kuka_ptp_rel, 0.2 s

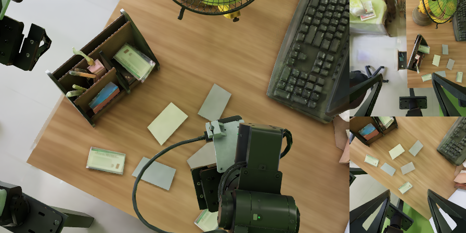R joints 19 71 73 -73 -7 -20, 235 -128 224, 28 23 -93, 64 -77 0, 77. L joints 12 77 99 -83 6 10, 280 270 320, 48 -1 -88, -1 -100 1, 98. Camera 109 -93 947, 24 11 -97, 43 -90 0

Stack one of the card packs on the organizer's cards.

R: PTP_REL {A1 8.70, A2 3.51, A3 -3.02, A4 5.36, A5 -0.80, A6 -3.55}
R: GRIP(77.5)
